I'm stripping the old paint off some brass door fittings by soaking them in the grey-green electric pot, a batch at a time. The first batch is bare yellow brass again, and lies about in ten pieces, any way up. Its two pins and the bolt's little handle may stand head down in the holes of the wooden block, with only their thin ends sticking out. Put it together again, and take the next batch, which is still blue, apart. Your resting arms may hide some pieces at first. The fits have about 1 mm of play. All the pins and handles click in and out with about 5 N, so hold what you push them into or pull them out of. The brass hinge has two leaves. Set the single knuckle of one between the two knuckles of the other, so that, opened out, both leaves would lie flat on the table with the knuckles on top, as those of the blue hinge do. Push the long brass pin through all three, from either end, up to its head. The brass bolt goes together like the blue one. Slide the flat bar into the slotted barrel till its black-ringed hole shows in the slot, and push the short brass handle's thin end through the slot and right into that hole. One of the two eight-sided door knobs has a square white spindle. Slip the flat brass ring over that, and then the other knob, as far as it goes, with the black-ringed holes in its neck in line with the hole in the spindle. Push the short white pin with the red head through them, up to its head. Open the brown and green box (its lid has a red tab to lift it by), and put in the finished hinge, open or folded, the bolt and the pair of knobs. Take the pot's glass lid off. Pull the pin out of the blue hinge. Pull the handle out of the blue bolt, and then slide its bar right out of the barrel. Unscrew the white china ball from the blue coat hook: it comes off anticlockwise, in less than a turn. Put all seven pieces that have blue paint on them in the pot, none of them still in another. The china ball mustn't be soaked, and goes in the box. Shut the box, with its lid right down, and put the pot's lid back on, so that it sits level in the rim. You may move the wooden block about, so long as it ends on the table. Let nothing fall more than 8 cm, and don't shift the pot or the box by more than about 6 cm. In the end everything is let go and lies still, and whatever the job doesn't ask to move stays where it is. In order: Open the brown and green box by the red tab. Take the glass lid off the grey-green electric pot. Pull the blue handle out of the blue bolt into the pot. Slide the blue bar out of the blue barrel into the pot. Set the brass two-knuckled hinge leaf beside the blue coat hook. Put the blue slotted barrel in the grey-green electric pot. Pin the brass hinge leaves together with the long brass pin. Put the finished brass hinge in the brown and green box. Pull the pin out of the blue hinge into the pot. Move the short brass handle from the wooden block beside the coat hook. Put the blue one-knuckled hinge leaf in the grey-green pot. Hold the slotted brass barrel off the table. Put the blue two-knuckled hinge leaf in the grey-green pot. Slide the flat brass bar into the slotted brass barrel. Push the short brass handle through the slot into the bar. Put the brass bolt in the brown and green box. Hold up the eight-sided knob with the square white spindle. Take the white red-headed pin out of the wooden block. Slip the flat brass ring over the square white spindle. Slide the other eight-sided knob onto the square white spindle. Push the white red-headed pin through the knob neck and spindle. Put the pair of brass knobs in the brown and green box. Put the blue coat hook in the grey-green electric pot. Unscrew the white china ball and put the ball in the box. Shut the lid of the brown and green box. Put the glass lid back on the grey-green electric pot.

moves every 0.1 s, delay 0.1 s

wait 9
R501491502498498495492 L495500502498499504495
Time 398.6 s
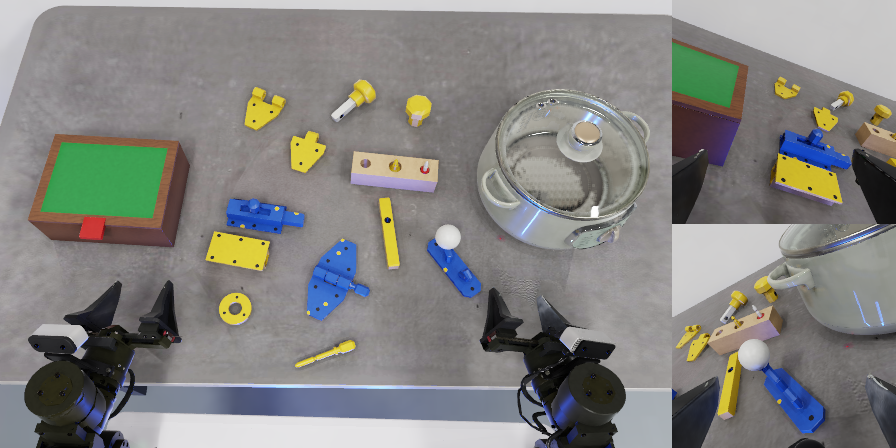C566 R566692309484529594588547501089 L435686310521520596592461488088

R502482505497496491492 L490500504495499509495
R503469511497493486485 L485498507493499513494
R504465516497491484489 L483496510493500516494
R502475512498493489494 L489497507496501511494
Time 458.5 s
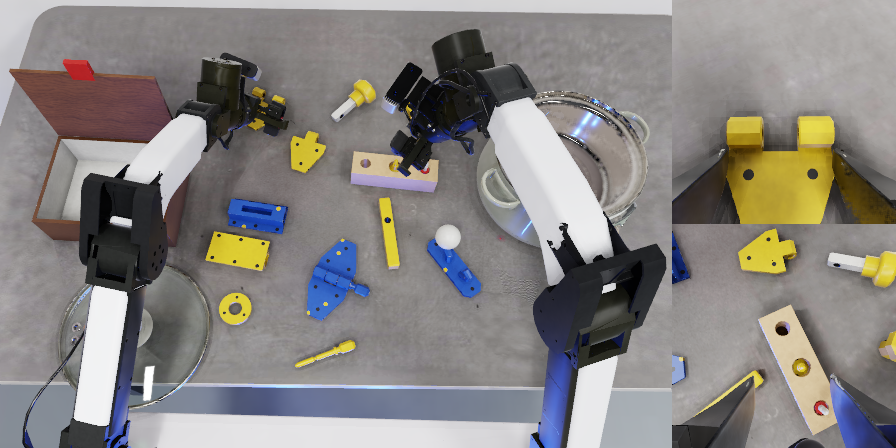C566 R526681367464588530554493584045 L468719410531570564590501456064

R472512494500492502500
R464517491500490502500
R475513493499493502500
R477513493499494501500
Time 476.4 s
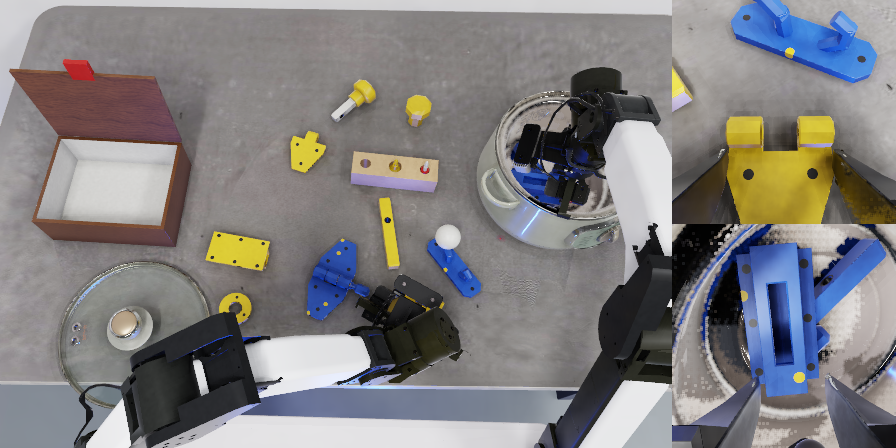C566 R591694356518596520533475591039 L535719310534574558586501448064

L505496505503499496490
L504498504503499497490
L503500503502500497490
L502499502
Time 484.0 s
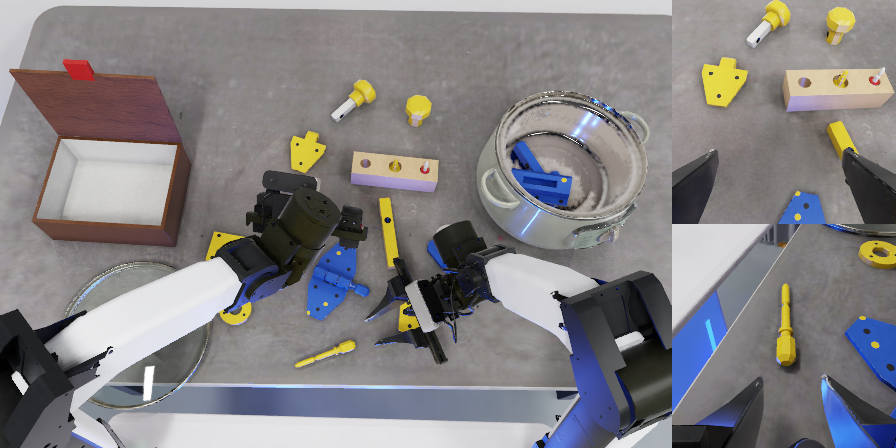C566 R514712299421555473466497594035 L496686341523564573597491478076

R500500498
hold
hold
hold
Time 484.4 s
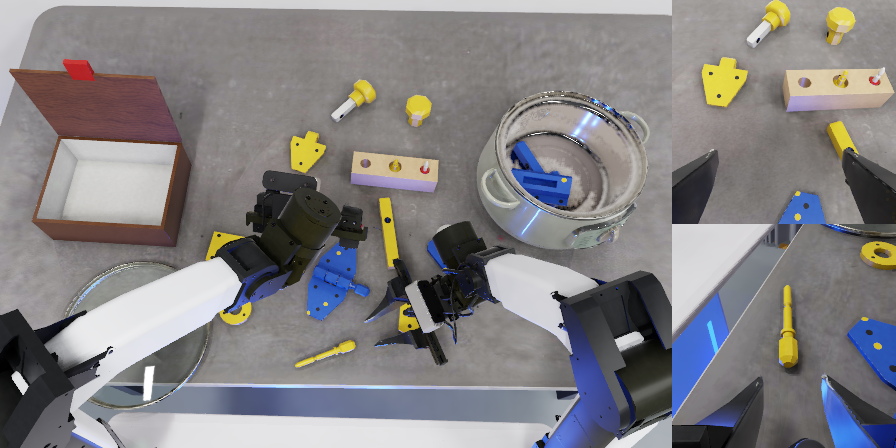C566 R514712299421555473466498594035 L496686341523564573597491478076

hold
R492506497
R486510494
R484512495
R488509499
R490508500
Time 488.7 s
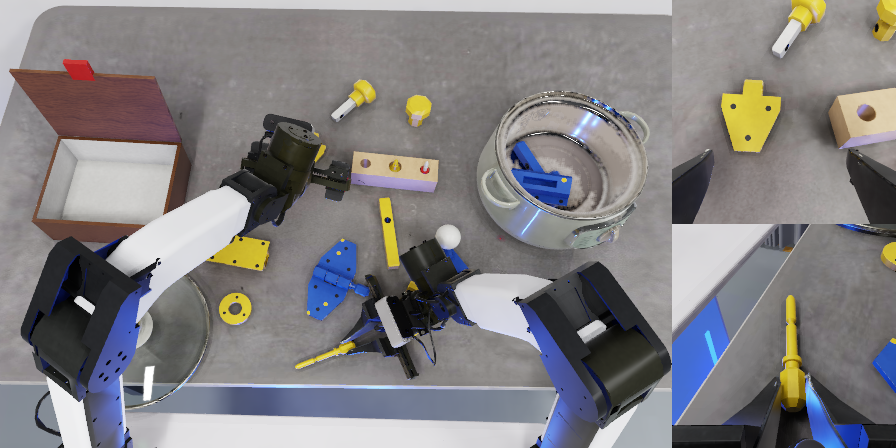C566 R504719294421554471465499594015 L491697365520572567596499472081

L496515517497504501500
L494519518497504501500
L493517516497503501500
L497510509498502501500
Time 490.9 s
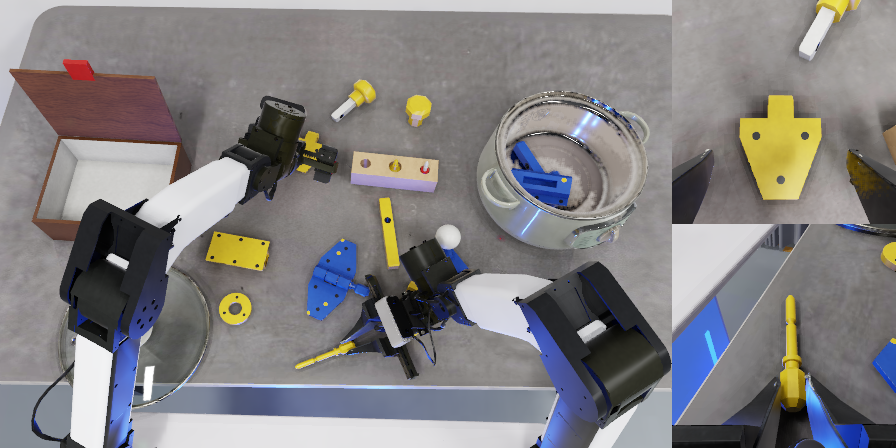C566 R504719294421554471465499594015 L487709380522575562594500467081

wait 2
L502508506
L504515511
L504518511
L502512510
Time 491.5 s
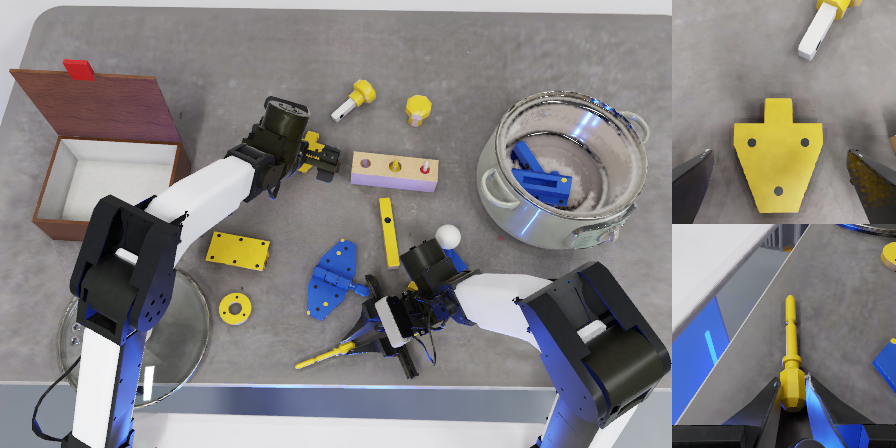C566 R504719294421554471465499594015 L488713382522576562594500466081

L502507510
L501506509
L501506507
L500503504
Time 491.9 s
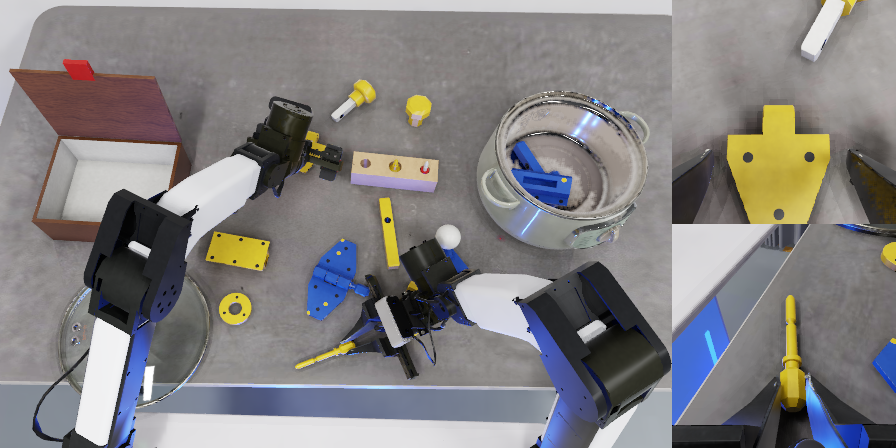C566 R504719294421554471465499594015 L489717385522575562594500467081

L500503504
L501504505
L501506506
L500505505
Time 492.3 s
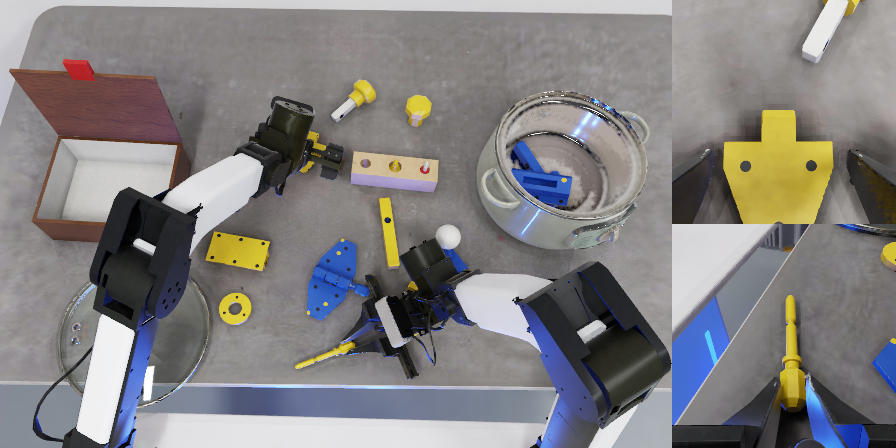C566 R504719294421554471465499594015 L490719386522575562594500467081

L499502504
L499501502
L499501501499500501460
L499500501499500501460
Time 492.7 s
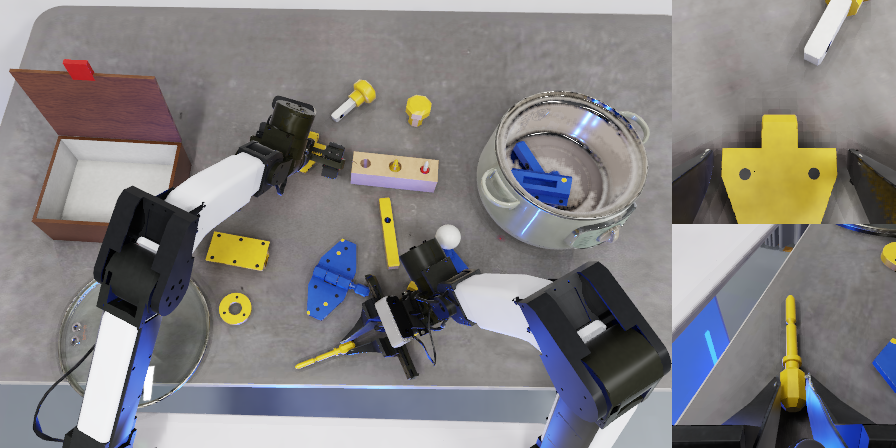C566 R504719294421554471465499594015 L490719387522575562594500467075

L499501499499500501460
L499501499500500500460
L499501500500500500460
L499501499500500500460
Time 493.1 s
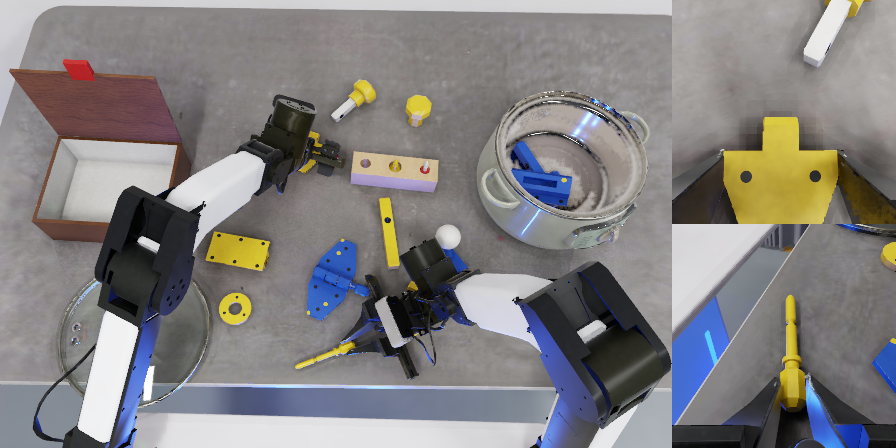C566 R504719294421554471465499594015 L490719388522575562594501466064

hold
hold
hold
hold
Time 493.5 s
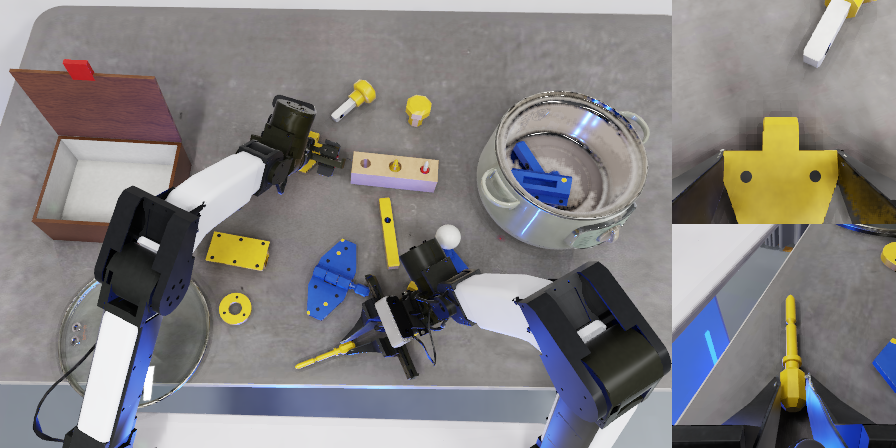C566 R504719294421554471465499594015 L490719388522575562594500466064

R502493501 L501493498
R503486502500502499490 L503484497
R511478507500504500490 L514473492497501500490
R517470509497506503490 L526464490498502499490
R521467508496507506490 L532463485498502498490
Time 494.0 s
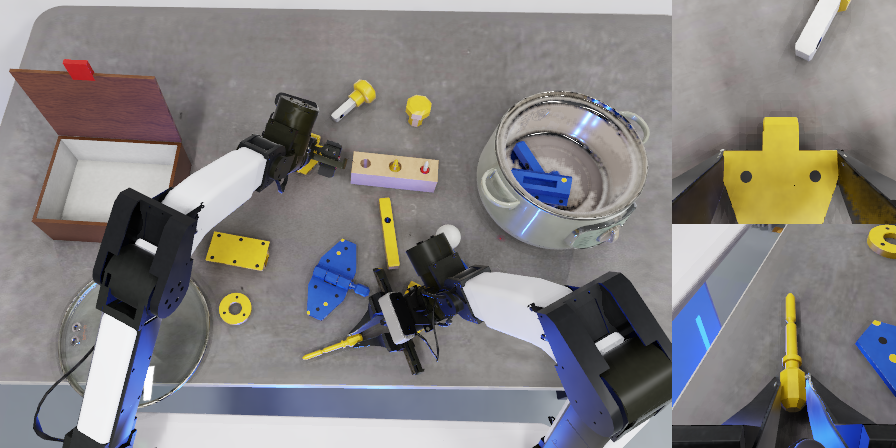C566 R509718298424562478471498596015 L492716385521578558594501465064

R520466506496506510490 L530469482497501499490
R520467505496506511490 L527474481496500499490
R509473499495503511490 L517480489
R508471497496503512490 L516479488499500499490
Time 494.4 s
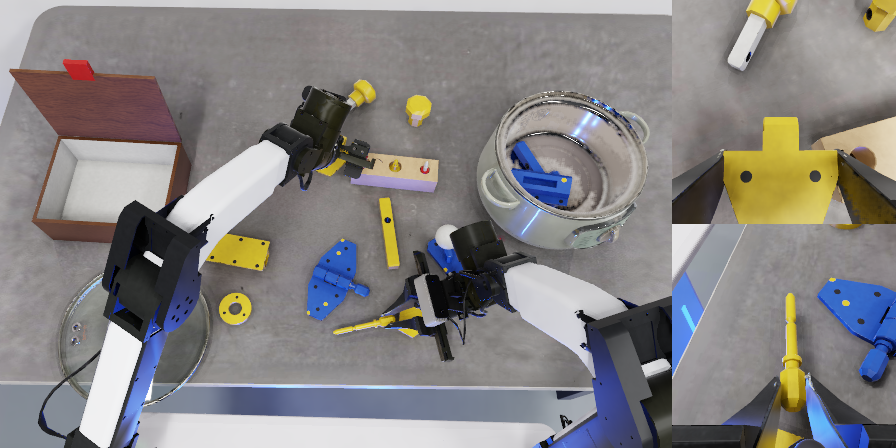C566 R520713304424564488483499598015 L503706378524581553592498461064

R513468500497505513490 L518476485499500500490
R519465502498508513490 L524471480498500500490
R508470498497505513490 L521475485
R508471496498505514490 L516478483499500499490
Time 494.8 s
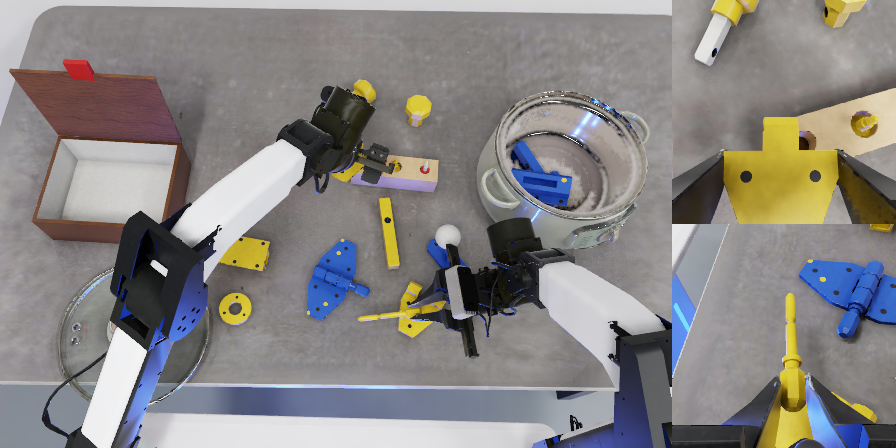C566 R529709306424565494492499600015 L509701372524583550592498460064

R513471497498507514490 L515477480498500500490
R518469499499510514490 L517471478498500500490
R507472497500506514490 L516476483
R507479497501507515490 L514481480499500500490
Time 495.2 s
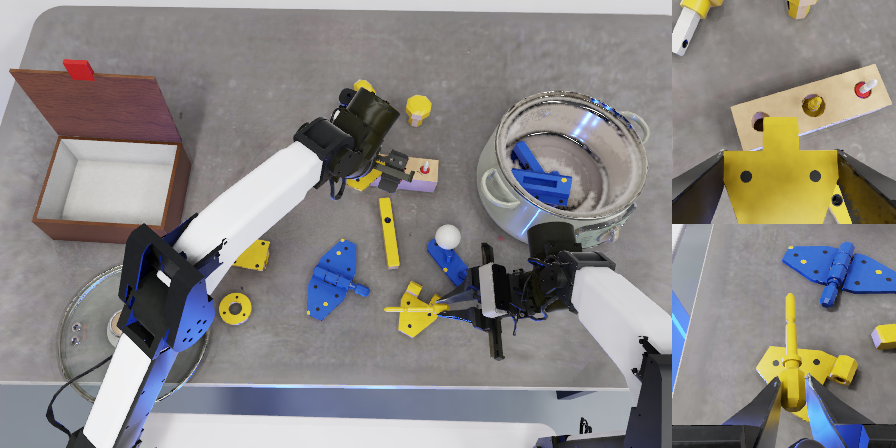C566 R539705307424565503504500600015 L515695364524586546591497458064

R512484498501509515490 L513482476498500501490
R517487499502512515490 L515479473
R515490498503512515490 L520487469498501500490
R515493498505513515490 L520495469498501500490
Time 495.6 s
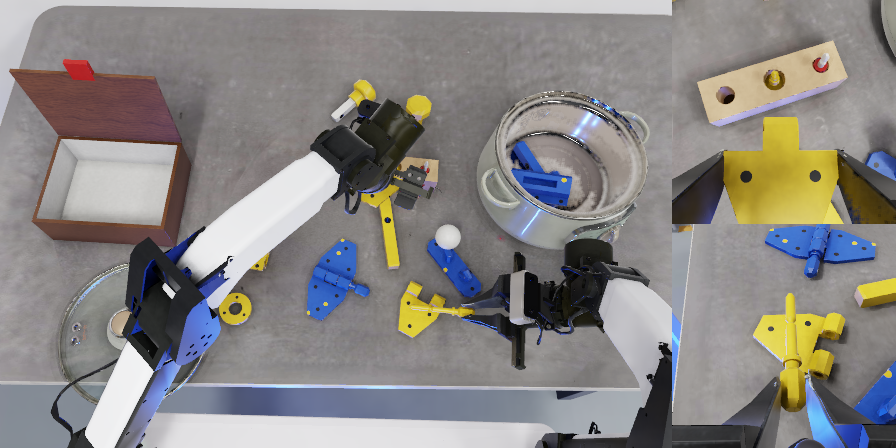C566 R550707305424564513518502598015 L521690353523588541590497456064

R514494500506512514490 L517501471498500501490
R511494501507512514490 L516506472498500501490
R509494500508512514490 L515508472499500501490
R509493500508513513490 L515511472499500501490
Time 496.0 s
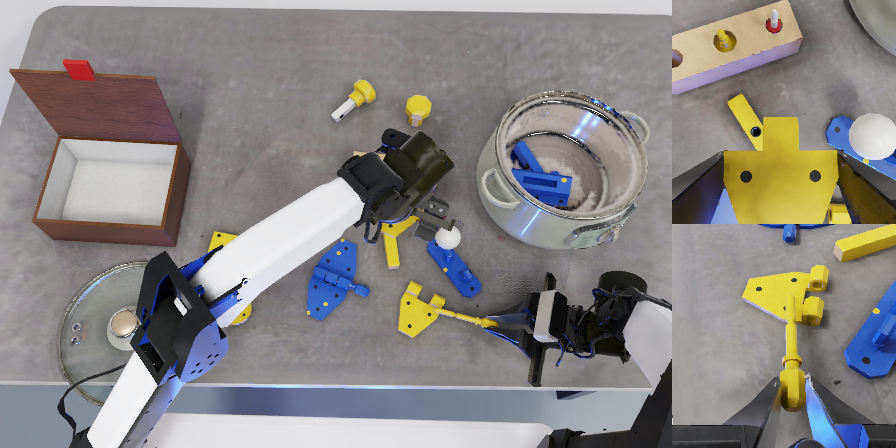C566 R560712302426562525533502594015 L527693340522591536589497454064

R503489504508509512490 L512504482
R499489506509507512490 L512504482500499500490
R499492505509508512490 L511507479500500501490
R501495504509509512490 L513512471500500502490
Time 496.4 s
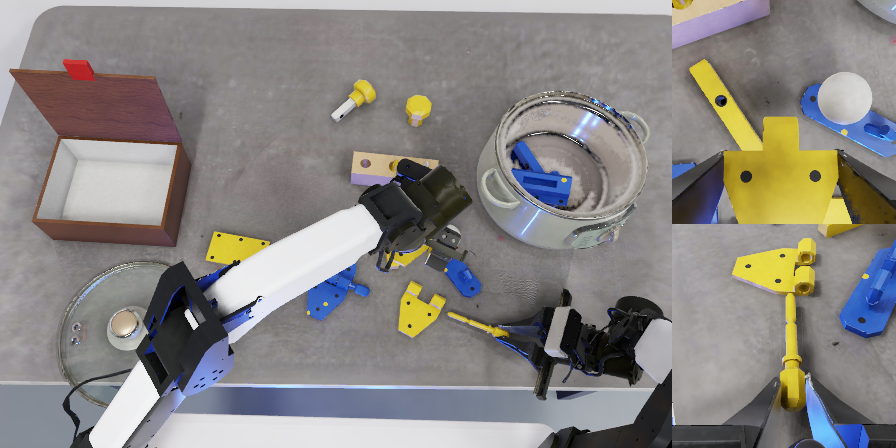C566 R564715300427561532541502591015 L531697332520592533588498452064

R498490507509507511490 L511508478
R495490509509505510490 L509507482501500500490
R495493509508504509490 L507508483501500500490
R495495508508503508490 L506509483
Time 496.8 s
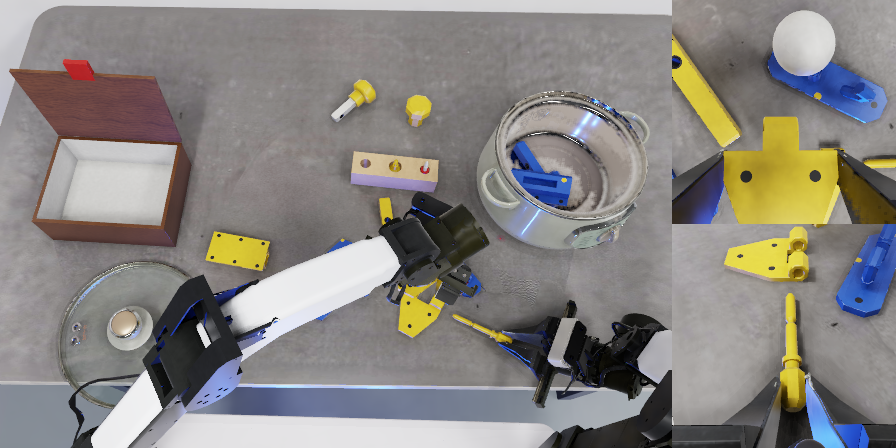C566 R566718299428558538547501588015 L534702321518594530587499450064

R497496507507502506490 L509505483501500499490
R497496505505502504490 L507500491
R498495504504501502490 L504500497
R498496504504501502490 L503502498502498499490
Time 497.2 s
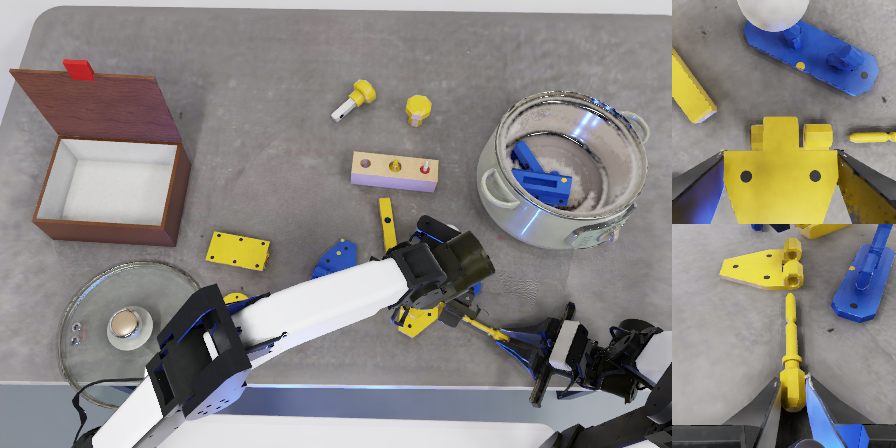C566 R566719300426552542550501587015 L535708314516594528586500449064

R498496504503501502490 L504502497
R498495504503501502490 L504502497502499499490
R498496503503500501490 L503503498
R498496503503500501490 L503502499
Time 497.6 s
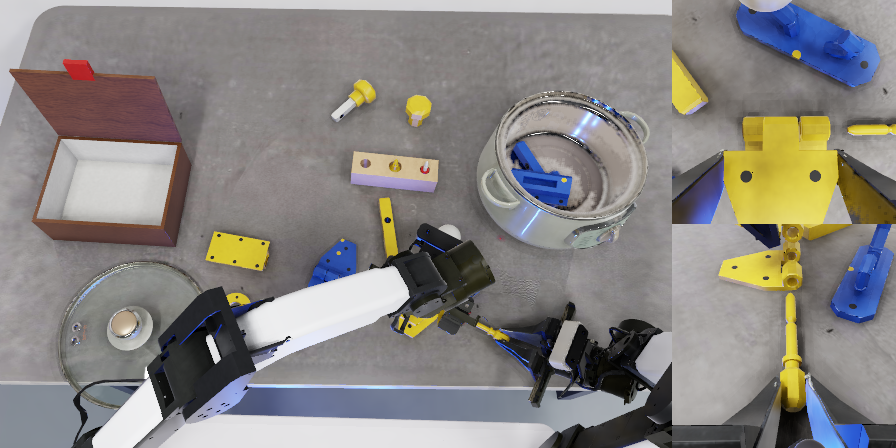C566 R566719300426552542550501587015 L535710312516595528586501449064

R498496503503500501490 L503503499502499499490
R498496503503500501490 L503502499
R498496503503500501490 L503499501
R498496503503500501490 L503497502
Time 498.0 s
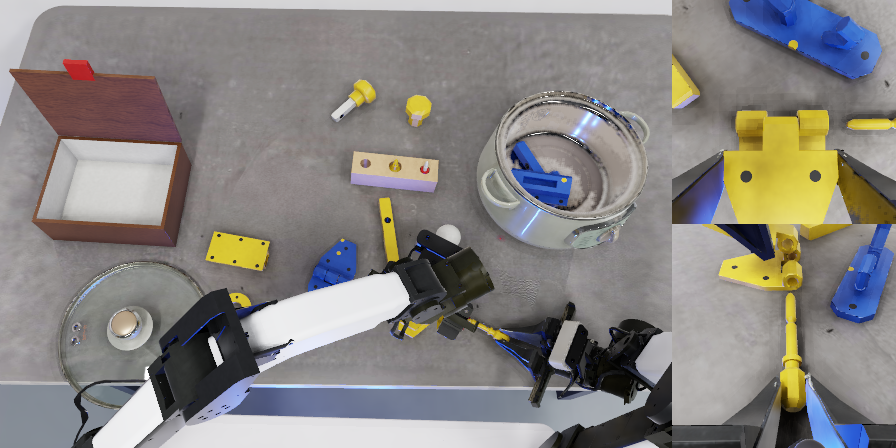C566 R566719300426552542550501587015 L536712311516595528586501449064

R498496503503500501490 L503497503
R498496503503500501490 L503497503
R498496503503500501490 L503497503
R498496503503500502490 L502497502
R498496503503500502490 L502498501
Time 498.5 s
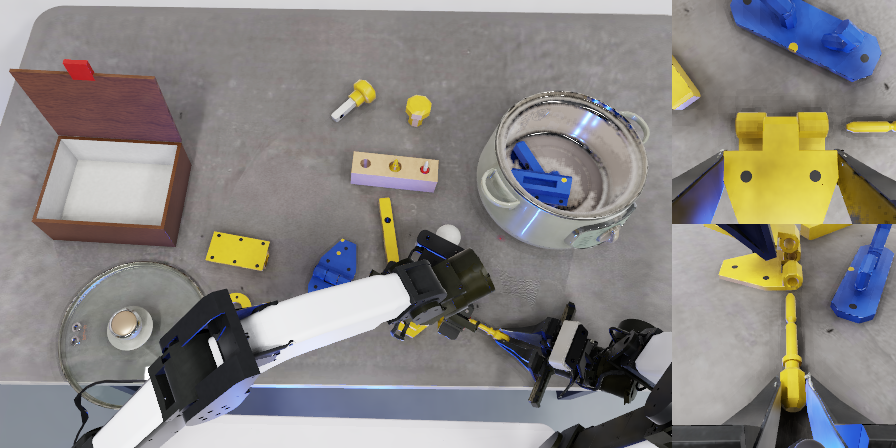C566 R566719300426552542550501587015 L536712311516594529586501450064

R498495503503500501490 L501499501
R499495503503501501490
R498496503503501501490
R498496503502501502490
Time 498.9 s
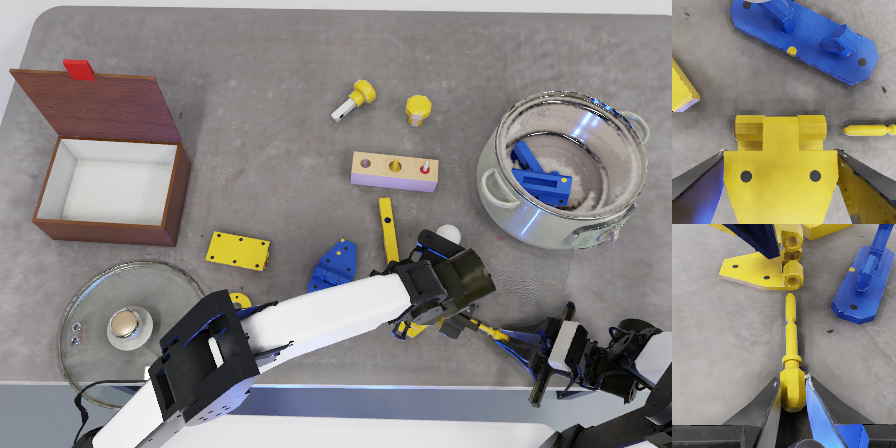C566 R565719300426552542549500587015 L536711312517594530586501450064

R499496503502501502490
R499496503502500502490
R498496503 L500503500
R499496503 L501505501
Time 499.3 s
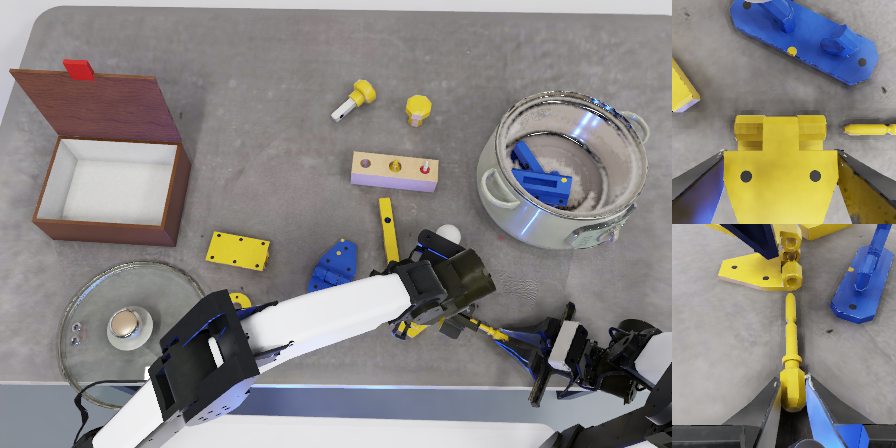C566 R565719300426552542550501587015 L536711312517594530587501450064

R499496503503500501490 L501508500
R499496503503500501490 L499510500
R499496503 L499511500
R498496503 L499511500
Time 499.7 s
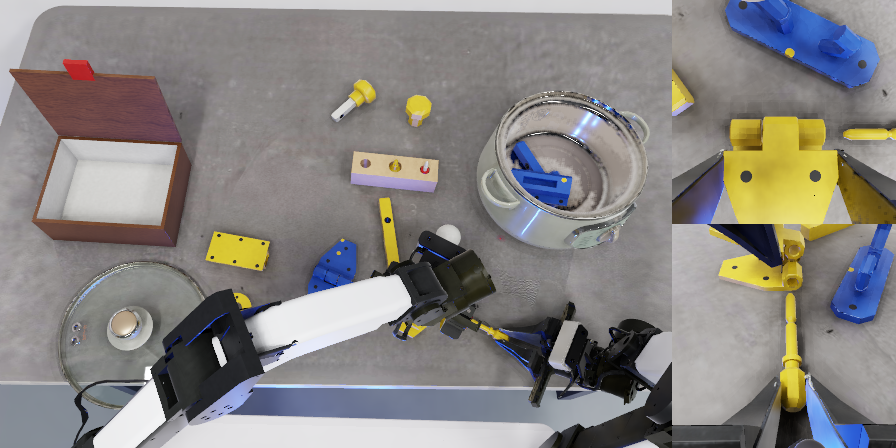C566 R565719300426552542550501587015 L537713312517594530587500450064

R498496503 L498509499
R499496503 L498508499
R499496502 L499509499
R499496502 L499508500
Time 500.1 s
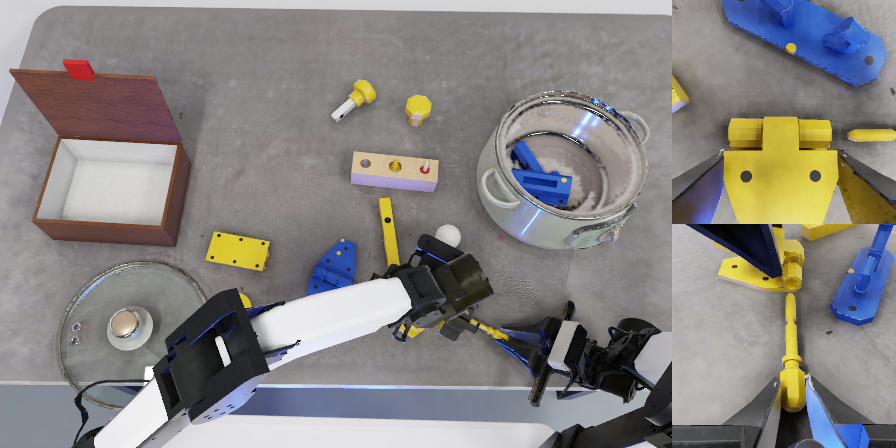C566 R565719300426552542549499587015 L537716312517594530587500450064

R499496502 L498506499
R499497502 L498503499
R499497501 L498503499
R499497501 L498502499
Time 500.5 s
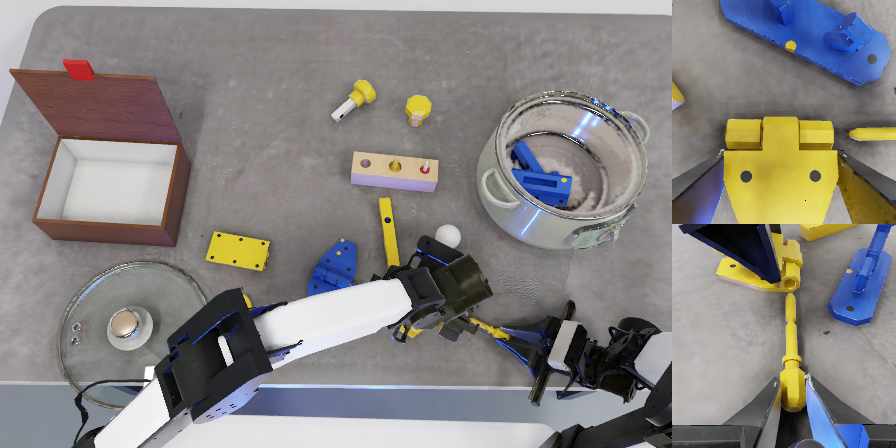C566 R566719301426552543549498587015 L537717312517594530587500450064

R498497501 L498502499
R498497500
R498497501
R499497500
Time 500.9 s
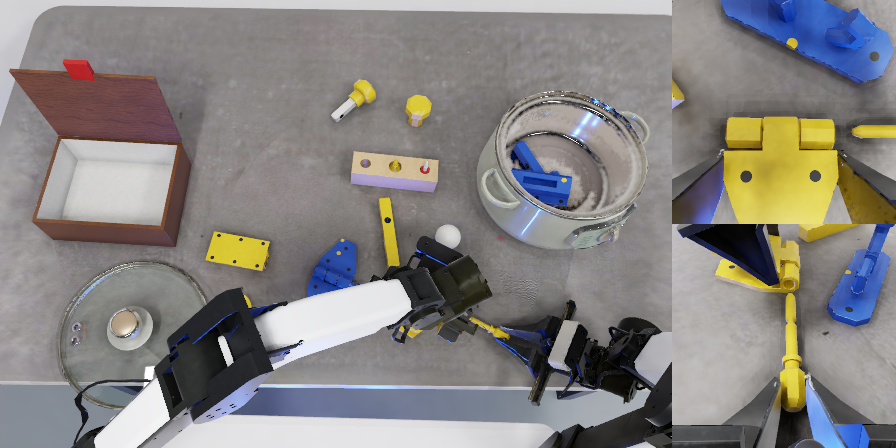C566 R566718301426551543550498587015 L537717312517594530587501450064

R499498500
hold
hold
hold
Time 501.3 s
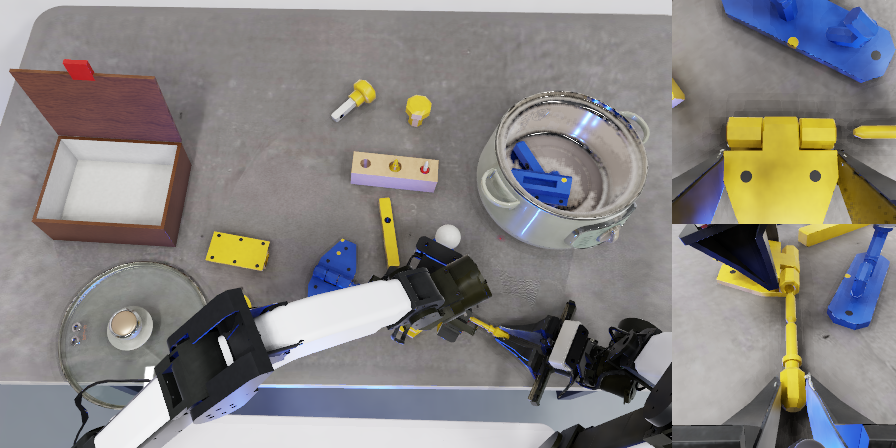C566 R565718301425550544550499587015 L537718312517594530587501450064

hold
L500500500499501500490
L500501500
hold
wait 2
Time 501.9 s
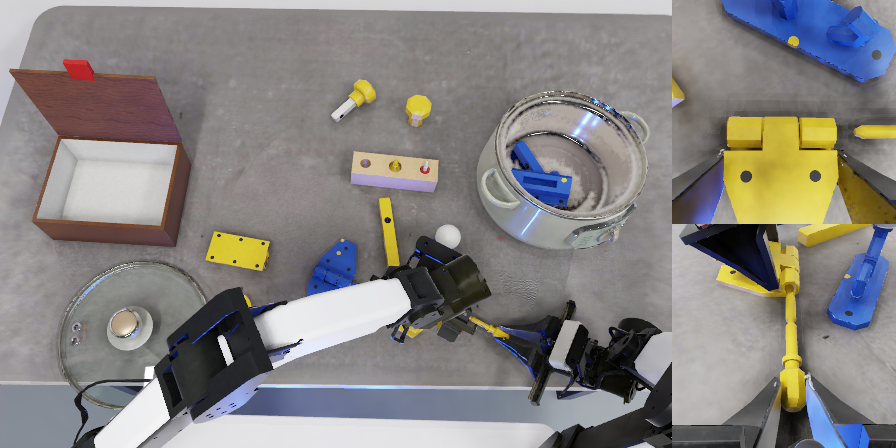C566 R565718301425550544550499587015 L537718312517594530587500450064

hold
R497501501499501499490
R495502502
R494503502499502498490
R496503502499502498490
R499502501
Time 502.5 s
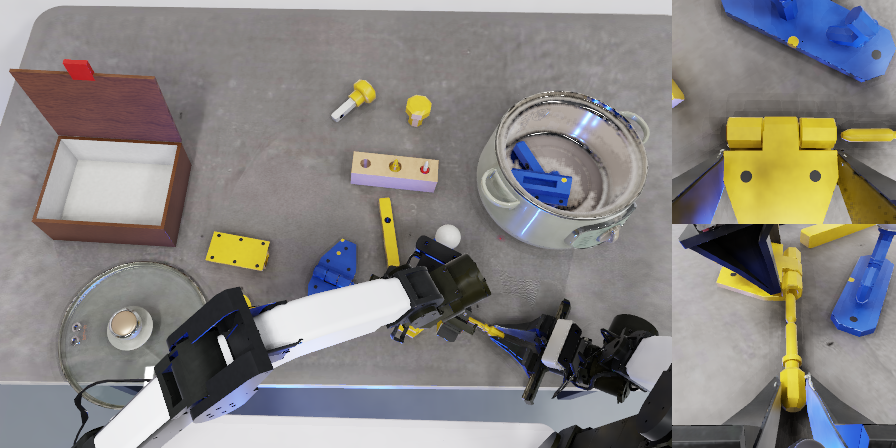C566 R563718301426551544550498587015 L537718312517594529586500450064

R501502500
R501502499
R501503499
R501503499
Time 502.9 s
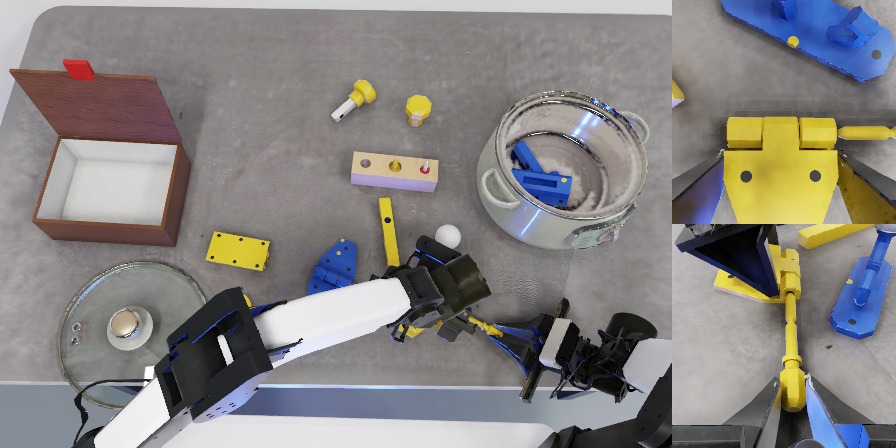C566 R563718302427552545551498586015 L537718312517594529586500450064

R501502499
hold
hold
hold
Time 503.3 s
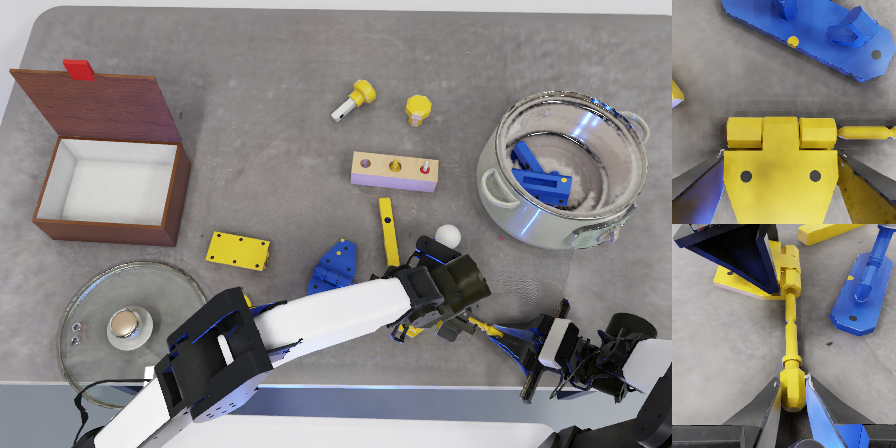C566 R563718301427552544551498586015 L537718312517594529586500450064

hold
R500500500
hold
R497500502
R494500503
R495500504
R495499505
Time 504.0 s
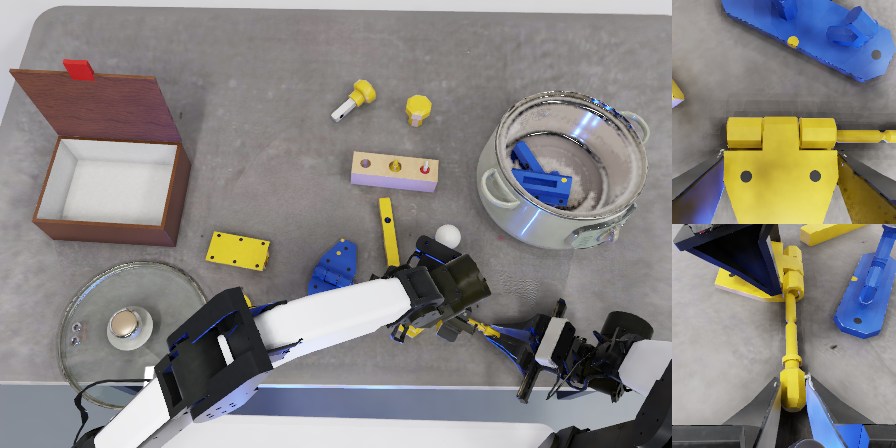C566 R562719302427553544551499586015 L537718312517594529586500450064

R494499505
R495500505
R498500504
R500500502
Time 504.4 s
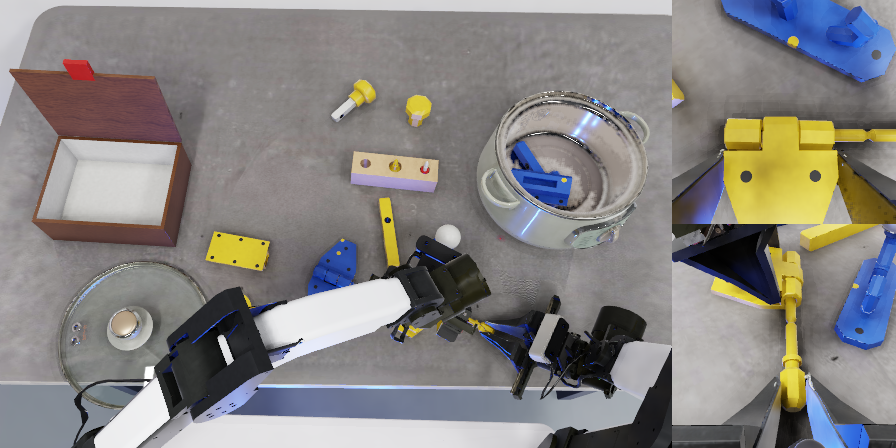C566 R560719303427552544551499586015 L537718312517594529586500450064

hold
hold
R495500504
R489500507
R487500509500501500490
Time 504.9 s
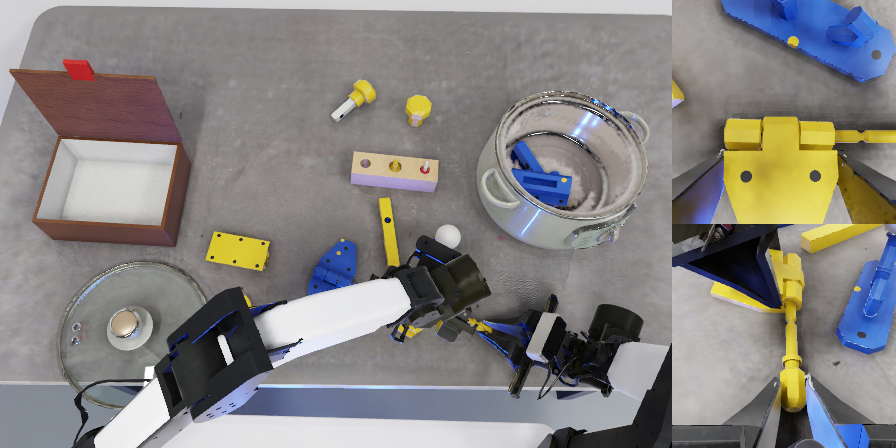C566 R558719304427552544551499586015 L537718312517594529586500450064

R487500510
R486500509
R486500508
R490500504
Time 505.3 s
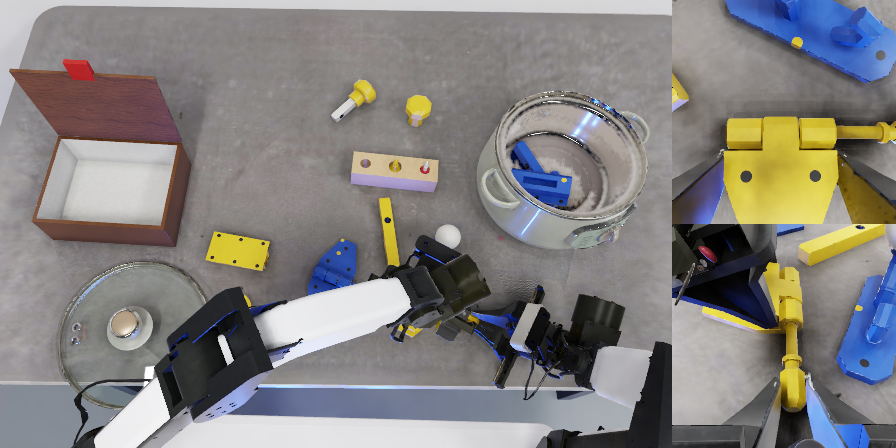C566 R554718307428552545551498586015 L536718312516594530587501450064

R491500504 L502500499
R491500504 L502500499
R491501503499501501490 L502500499
R493501502 L502500499
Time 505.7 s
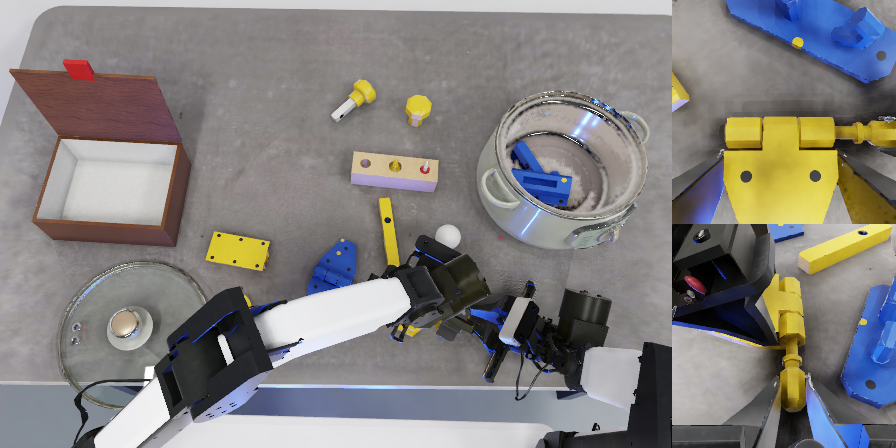C566 R551718309428553545552499585015 L536718312516594530587501450064

R494501502 L502500499
R493500502 L502499499
R493500503
R493501503
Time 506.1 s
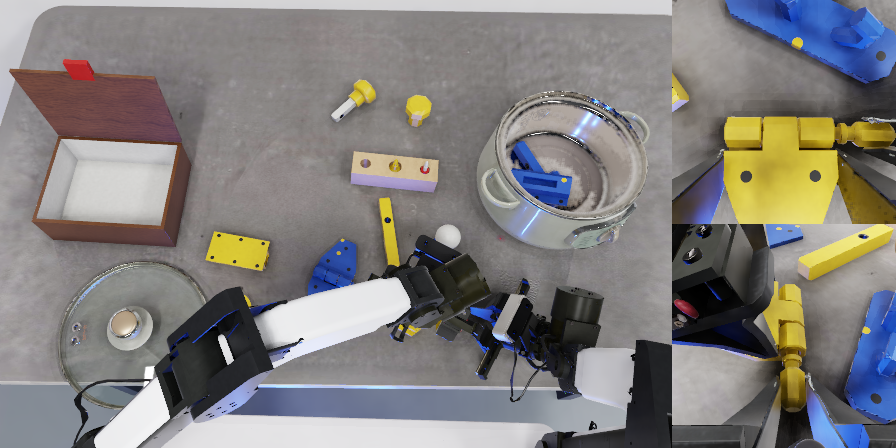C566 R548719310428553545553499585015 L536718312516594530586501450064

R495501501
R496501500
R497501499 L502500498
R498501499 L502500497
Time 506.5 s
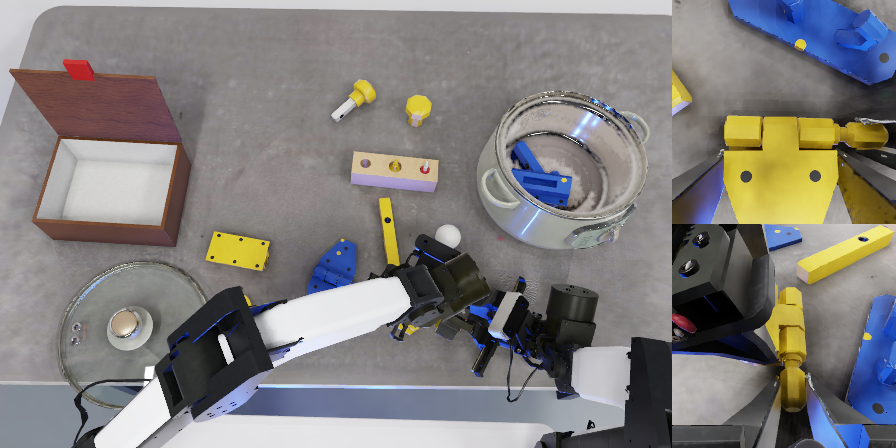C566 R547719311428552546553499585015 L536718313516594531587502450064

R498501499 L502500497
R498501499 L502500498
R498500499 L502500498
R498501499 L502500498
R498501499 L502500498
R498500499 L502500498
R498501499 L502500498
R498501499 L502500498
R498500499 L502500498
R500501498 L502500498
R502501496 L502500498
R502500497500499500514 L502500498
R501500498500499500512
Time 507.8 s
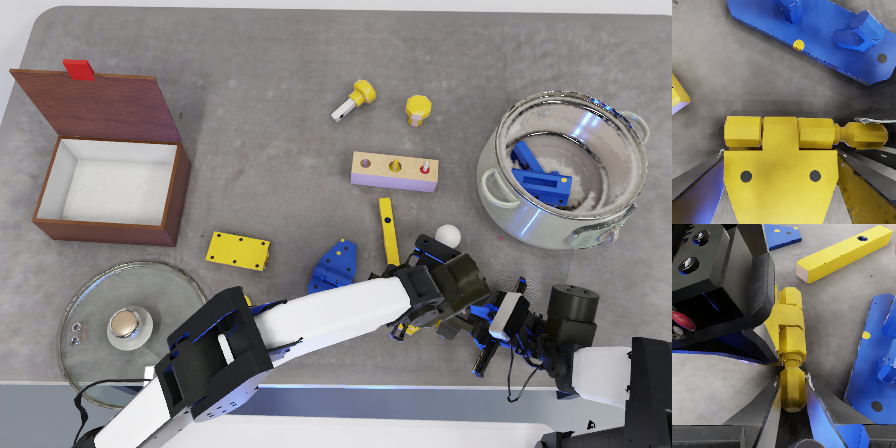C566 R548719311428552546553499585016 L536718312516594530587501450064

R499500499500499500510
R499498500 L490500507502499504490
R499498500 L490501507502499504490
R499498500 L491501507502499503490
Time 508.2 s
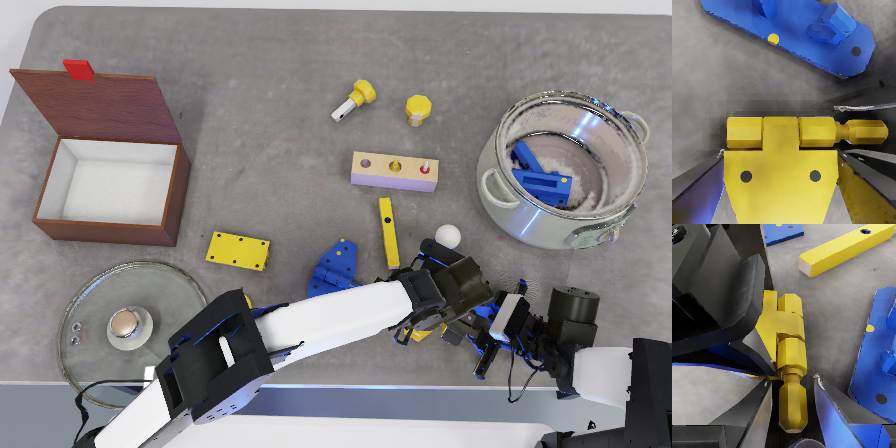C566 R548719310428554545553500585026 L539718310520594527585497448064

R499498500 L492500506502498503490
R499498501 L493500505501499503490
R499498501 L493500505501499502490
L497500503
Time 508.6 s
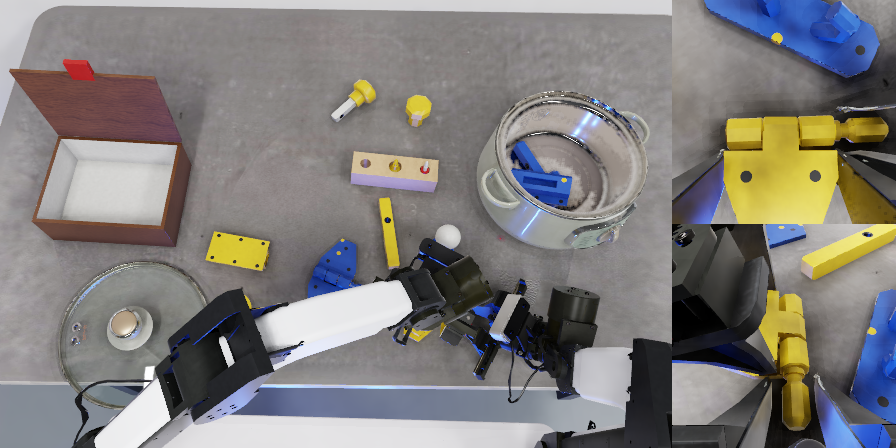C566 R548719310428553544552500585026 L538718310519594528585498448064

L498500502
hold
hold
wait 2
L500490500
